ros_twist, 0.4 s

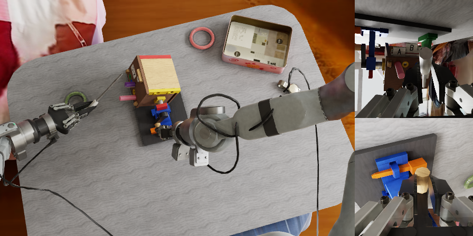R 470 19 97, 42 39 -82, 0 91 42, 17. L 583 191 127, 31 -89 -33, 92 36 -11, 13. Camera 106 63 1254, 31 -9 -95, -26 -97 0

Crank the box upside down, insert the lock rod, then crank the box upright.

right_twist: {linear: {x: 0.001, y: -0.028, z: -0.010}, angular: {x: 0.00, y: 0.00, z: 0.00}}
right_gripper: {position: 0.009}
left_twist: {linear: {x: 0.000, y: -0.002, z: 0.001}, angular: {x: 0.00, y: 0.00, z: 0.00}}
left_gripper: {position: 0.006}
